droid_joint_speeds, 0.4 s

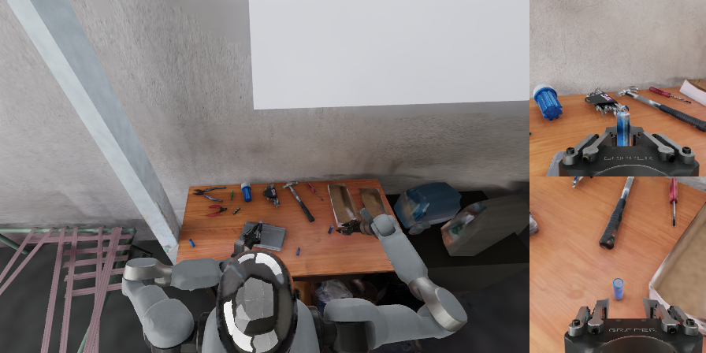R joints -47 21 1 84 36 -35 -42, 518 -428 96, 46 34 -82, 59 -81 0, 44. L joints 17 -49 70 -104 -67 -18 -45, 539 -10 121, 86 -43 -28, -41 -90 11, 17. Camera -115 -11 1256, 66 -3 -75, -5 -100 -1

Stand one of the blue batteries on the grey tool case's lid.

[0.10, -0.06, -0.17, 0.01, 0.11, 0.04, 0.07, 0.58, 0.39, -0.21, -0.04, 0.68, 0.88, -0.68, 0.22, 1.00]
